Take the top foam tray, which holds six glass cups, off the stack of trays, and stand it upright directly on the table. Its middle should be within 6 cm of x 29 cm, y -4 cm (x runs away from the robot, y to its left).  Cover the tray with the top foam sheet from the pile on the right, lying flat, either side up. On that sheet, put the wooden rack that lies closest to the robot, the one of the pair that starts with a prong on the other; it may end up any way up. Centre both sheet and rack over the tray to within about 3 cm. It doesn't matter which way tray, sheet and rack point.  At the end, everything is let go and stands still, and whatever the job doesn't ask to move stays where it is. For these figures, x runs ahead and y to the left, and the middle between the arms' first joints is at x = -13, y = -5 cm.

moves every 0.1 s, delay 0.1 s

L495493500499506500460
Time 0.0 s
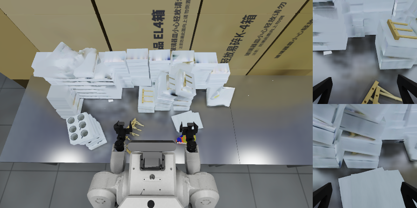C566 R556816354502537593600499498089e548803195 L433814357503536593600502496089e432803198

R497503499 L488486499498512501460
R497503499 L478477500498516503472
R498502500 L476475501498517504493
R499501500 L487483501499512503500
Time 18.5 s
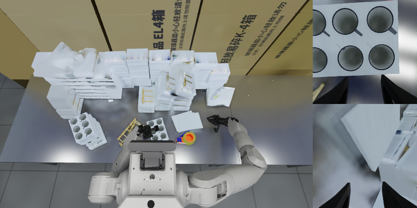C566 R608856373425556535449417524041e633762267 L483844339537592511522503403045e419812236

L475471495500500494500
L480474495500500495500
L491486496
L498496497
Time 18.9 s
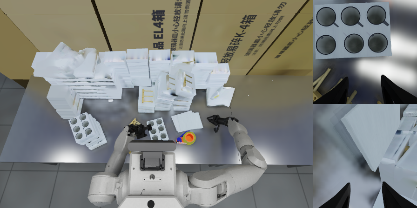C566 R608856373425556535449417524041e633762267 L473832338545589512523501403045e413810233

L502500498
hold
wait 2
R493507505501500501500
R486513511502500503500
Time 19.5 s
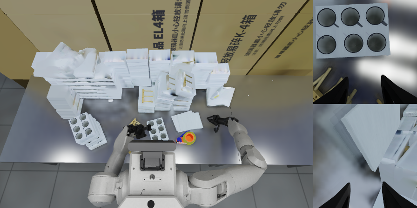C566 R609855373425556536449417523041e632763268 L474832337545589511522501403045e412810233

R481518514502499504500
R473518516502499506500
R474519515502499506500
R476518515502499506500e475516526
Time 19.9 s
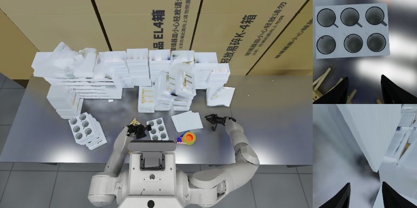C566 R603861379421548538456413520041e625769274 L474832337545589511522501403045e412810233

R479516514501499503500e479511523
R479508517502500502500
R479499518503501502500
R478498514
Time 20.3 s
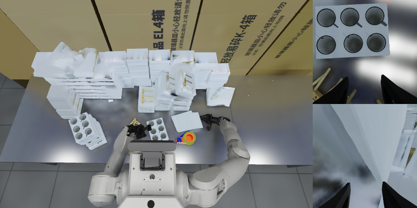C566 R595867383419545538459411519041e619774280 L474832337545589511522501403045e412810233

R479500509
R478500508
R485498506500499501491e499497507
R489498502500499501491e501495506
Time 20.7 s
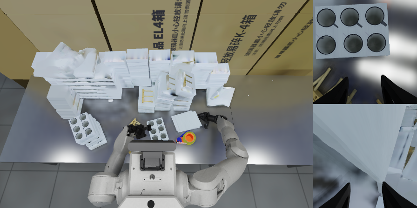C566 R591867386420546539459411519039e617774282 L474832337545589511522501403045e412810233

R497494503500499500462
R500490505501500501468
R502495501500500500482
R501497500
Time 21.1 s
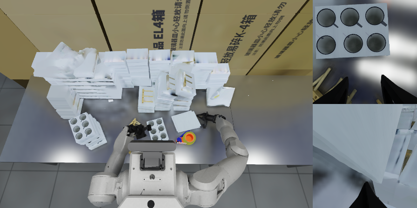C566 R588866386419545538459411519000e618773283 L474832337545589511522501403045e412810233

R499486500
R497476500
R500466501
R504466499
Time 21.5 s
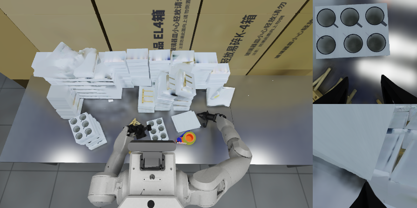C566 R588858388419544538460410519000e623769280 L474832337545589511522501403045e412810233

R504468498e523474492
R501471497e520475494
R501483499
R500487505
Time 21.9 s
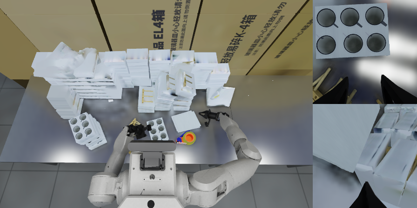C566 R590849385419546538459411520000e630762277 L474832337545589511522501403045e412810233

R498497502
R497500500
R497500500
R497500500
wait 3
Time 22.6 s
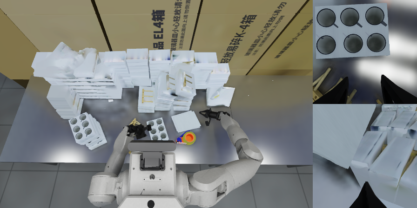C566 R590847386419545538459411519000e631760276 L474832337545589511522501403045e412810233

hold
R509497496500500499540
R519493491500500499540
R523500487499500497533
R528510485498500494513
R518510490498500495500
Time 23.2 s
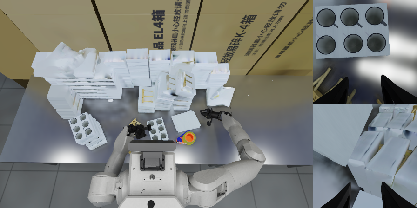C566 R593845385419545538458411518040e633758275 L474832337545589511522501403045e412810233

R512513490497500496500e504493501
R510514490498500496500e503493502
R511510493499500496500
R509499502
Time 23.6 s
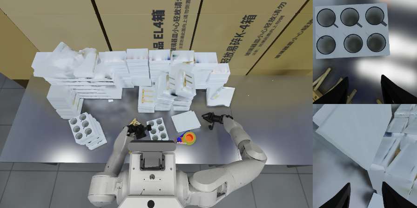C566 R597853378422553534452415522041e634757274 L474832337545589511522501403045e412810233

R509501500500501498500
R510504497
R510505496499500497500
R509506496499500497500e502494503
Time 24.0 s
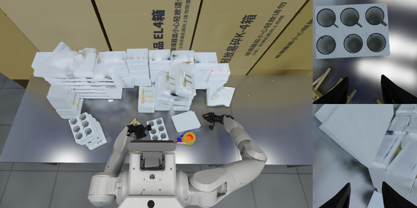C566 R599853378423554535451416522041e634756274 L474832337545589511522501403045e412810233

R509505496e502493504
R509503499499500498500
R508498504
R505498503
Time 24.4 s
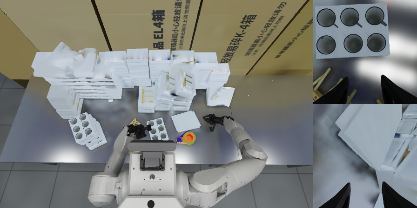C566 R601857376425556534449417524041e634755275 L474832337545589511522501403045e412810233

R504499500
R504500500
R503500500
R503500500
R503500500
R502500500
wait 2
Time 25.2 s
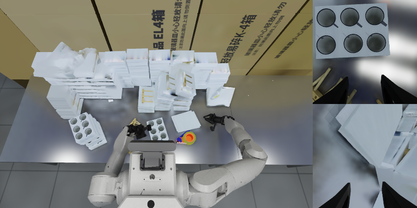C566 R601857376425557534449418524041e634756276 L474832337545589511522501403045e412810233

hold
R495506500501500502505
R490512500502499505505
R489515499502499505500
R486513498501498503500
R489510497501498503500
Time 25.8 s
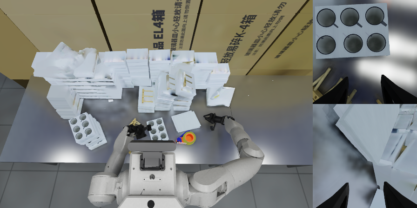C566 R600859377422551535453414520045e631759277 L474832337545589511522501403045e412810233

R492508499501499503500
R494510500501500502500
R493510497501499502500
R492510497501499503500
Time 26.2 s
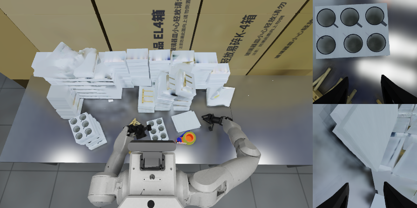C566 R598860378420548536456412518045e629761279 L474832337545589511522501403045e412810233

R492510498
R493509498500499502500
R495505498
R497504498
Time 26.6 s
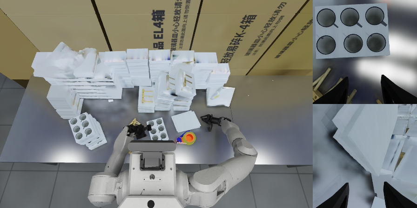C566 R596863377418544535459410516045e627764280 L474832337545589511522501403045e412810233

R498502498
R499502499
R498502498
R498502498
R498501499
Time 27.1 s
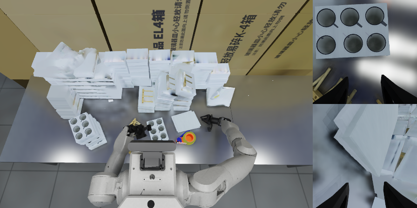C566 R596863377418544535459410517045e626764281 L474832337545589511522501403045e412810233

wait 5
R493501502
R486501503
R483501505
R482500505
R486500505
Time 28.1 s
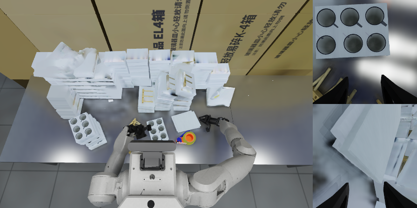C566 R592865377418546534458411518045e626765281 L474832337545589511522501403045e412810233

R493498504
R496498504
R495498504
R494499504
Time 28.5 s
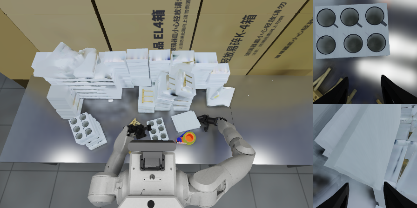C566 R588865378418546534458411518045e625766281 L474832337545589511522501403045e412810233

R492499504
R492499504
R494498504
R497497503
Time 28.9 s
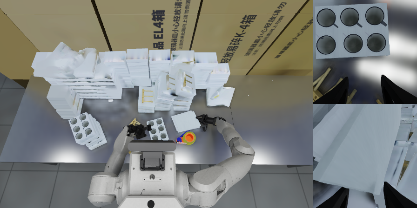C566 R586866378418546534458411518045e624766282 L474832337545589511522501403045e412810233

R500498503
R501498503
R501498503
R501498503
R501498502
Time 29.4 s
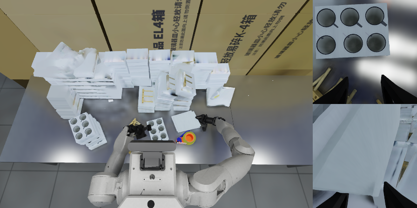C566 R585865379418545534458411517045e624766282 L474832337545589511522501403045e412810233

hold
hold
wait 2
R500501501501501500483
R500502500501500500483
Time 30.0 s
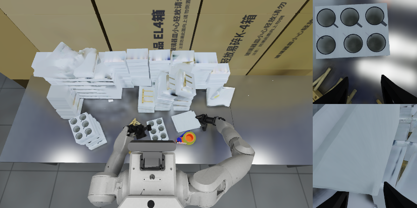C566 R585865380418545535458411517038e624766282 L474832337545589511522501403045e412810233

R500502499500500500462
R499502498499500500473
R498502498499499500487
R499502498499499500489
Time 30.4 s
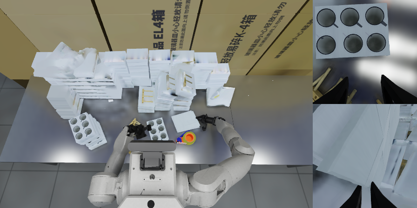C566 R585865380418545536459410517012e624766282 L474832337545589511522501403045e412810233

R498501498499500500489
R499501499500500500489
R507498496500502500490
R512495493500505499490
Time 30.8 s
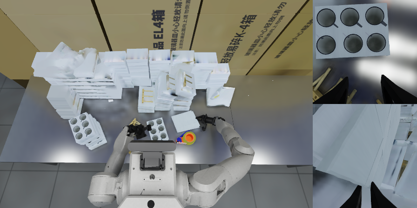C566 R585865380418545535459411517012e625766281 L474832337545589511522501403045e412810233

R518495489500508500490
R524496487500510500490
R522499486499511499490
R521499486499511499490
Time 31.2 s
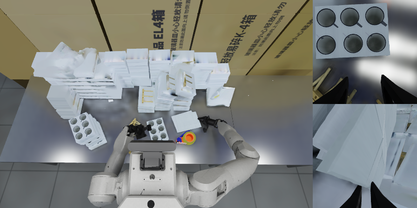C566 R592864376424545546461411523012e630763275 L474832337545589511522501403045e412810233

R511498491500506501535
R504499496500501500535
R499500500500500500528
R499499502501500500508
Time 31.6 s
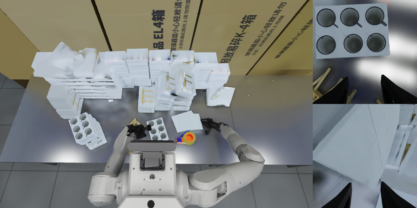C566 R596864372426546550462411526044e633761270 L474832337545589511522501403045e412810233

R498498502
R499499501
hold
R495502505500497500500
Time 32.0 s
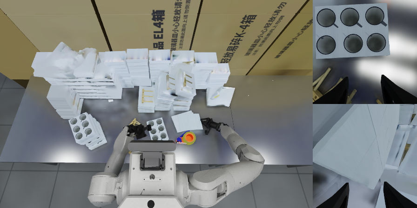C566 R595864373426546550462411525044e632762271 L474832337545589511522501403045e412810233

R491506508500494500500
R490504508500495501500
R491501508500496501500
R492502504499495500500
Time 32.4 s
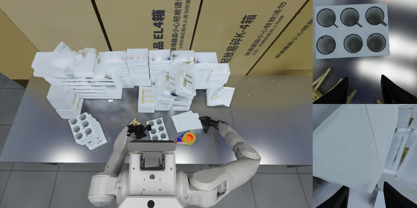C566 R590864376422543545462410521044e629764275 L474832337545589511522501403045e412810233

R495504503499496499500
R498501504
R495500504500498500500
R494502502500496500500
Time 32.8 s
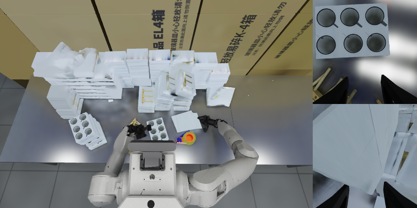C566 R589865378421545542460411520044e627765277 L474832337545589511522501403045e412810233

R494501503500496500500
R494501505500497500500
R496500503
hold
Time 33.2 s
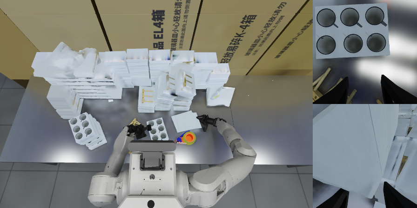C566 R587865379419544539460410518044e626766279 L474832337545589511522501403045e412810233

R501501499
R502501498
R502501498
hold
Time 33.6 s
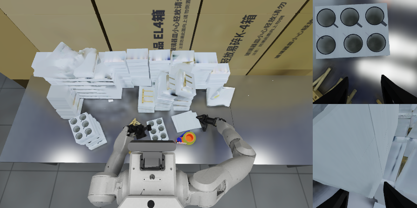C566 R587865379419544538460410518044e625766280 L474832337545589511522501403045e412810233

hold
hold
hold
hold
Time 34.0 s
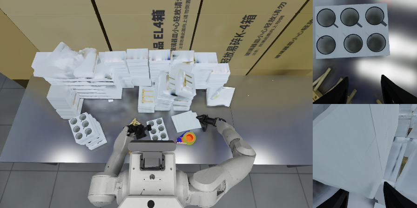C566 R587865379419544538460410518044e625766280 L474832337545589511522501403045e412810233

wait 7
R497501501500500500488
R495502502500500500488
R496502502500500500460
R497501502500500500467
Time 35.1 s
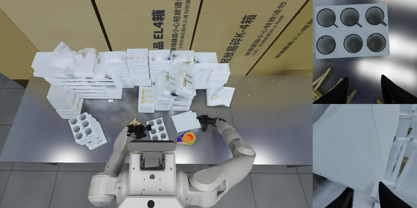C566 R587865379419544538459410518025e625766280 L474832337545589511522501403045e412810233

R498500501500500500482
R499501500500500500487
R500501500500500500487
R500501500500500500487
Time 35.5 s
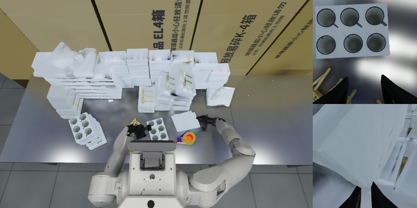C566 R586865379419544538460410518013e625766280 L474832337545589511522501403045e412810233

R499489500
R499476499
R501466499
R506462501
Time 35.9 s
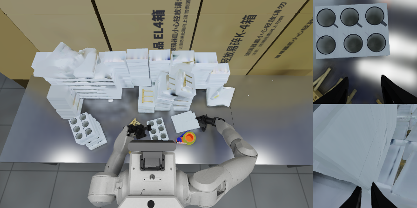C566 R584861377419546536459411519012e629762278 L474832337545589511522501403045e412810233

R506461504
R505464503
R502478502
R501491501
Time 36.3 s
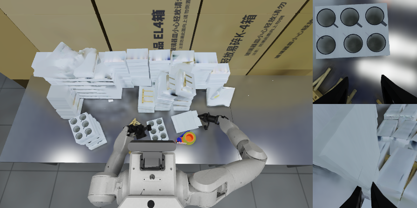C566 R586848378419545538459411519012e634756274 L474832337545589511522501403045e412810233

R499497501
R499498501
R499498501
hold
R494485499500503501490 L492500497500497500485
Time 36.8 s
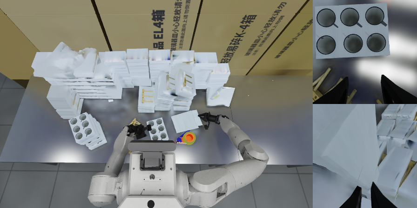C566 R587848379419545538459411519012e636754273 L474832337545589511522501403045e412810232

R489472496500506501490 L484500493500493500485
R489470495501505502490 L483501492499493500493
R495471495502506501490 L487501491499495500500
R495473493501507500490 L488500492500495500500
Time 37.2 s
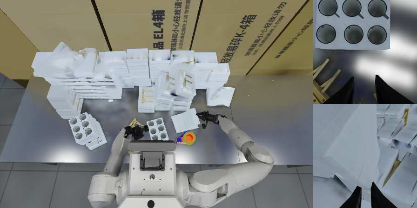C566 R582837379422543545462410521012e640748268 L468833334544589513529499404029e412809227

R489466490500507501490 L484498494501493500500
R491475494500505501490 L489500494500495500500
R488476496501506501490 L489501492499495500500
R483476496501509501490 L484500491500492499500
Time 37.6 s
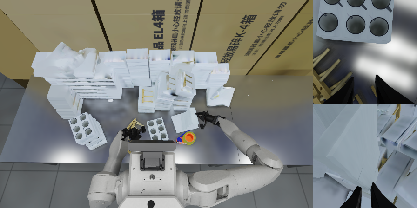C566 R577827377426542552466409525012e644742263 L463833332543589516536500407029e411808221

R481479493501506502490 L483499494501493500500
R479482494501506502490 L484505489499493500500
R478486497501509501490 L482505488499491499500e517497476
R473489495500509501490 L476507489500489500500e523497473
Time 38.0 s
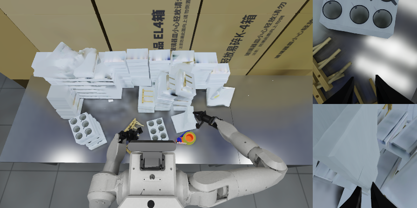C566 R570821376431540560470408527012e645740260 L456833330541589521545500411029e413807215

R467492494500508502490 L479512487500490500500
R470496497501509502490 L484514486499492499500
R468498497501508503490 L480514489500491500500
R466499496500507502490 L481516490500492500500e529497482
